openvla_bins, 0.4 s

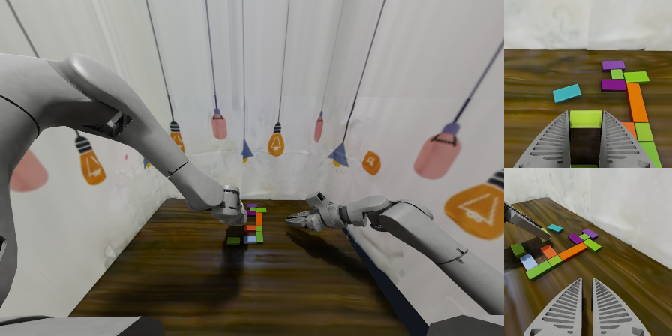R 170 240 667, -58 34 74, 66 -34 67, 15. L -71 251 693, 0 48 88, 100 1 0, 55. Base. Camera 585, 1 -89 -45

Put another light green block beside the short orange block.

128 128 128 128 128 128 35 124 131 124 128 128 128 95 128 128 128
